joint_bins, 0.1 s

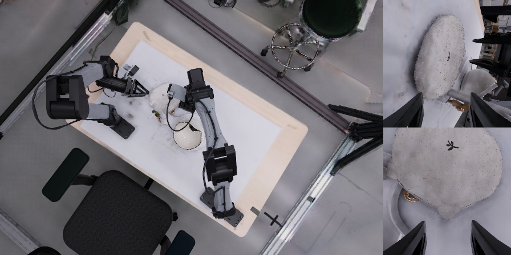R joints 51 132 109 -55 -22 -58, 263 112 51, -17 39 -91, 93 37 -2, 49. L joints 37 82 26 -53 60 21, 183 268 60, 39 -79 -48, 23 -42 88, 51. Camera 115 -56 1008, 8 7 -99, 62 -79 0

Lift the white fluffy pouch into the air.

128 129 127 130 128 128 130 127 130 127 133 128 126 129
